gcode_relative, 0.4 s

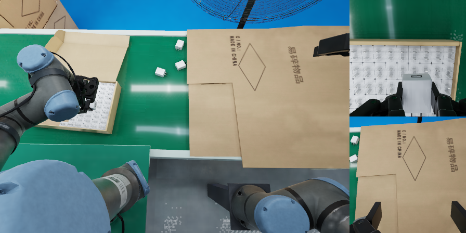R 370 -345 423, 48 -1 -88, -3 -100 -1, 87. L 378 361 74, 0 0 -100, -100 7 0, 34. Camera 109 4 760, 31 1 -95, 2 -100 -1

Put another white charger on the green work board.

T2 G91 G1 X-87.8 Y74.5 Z2.2 A0.0 B0.1 C1.2 S0.5
